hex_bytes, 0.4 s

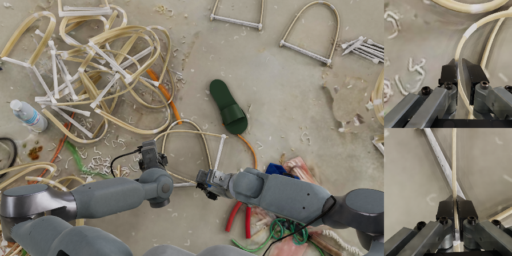R 29 1412 216, -44 88 15, 31 -1 95, 4. L -138 1409 326, -13 85 51, 97 0 24, 9. Camera 1454, 0 96 28, 100 0 0

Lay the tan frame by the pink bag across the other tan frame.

7CB7FA86F800800800FFF7BF801862800800800FFF
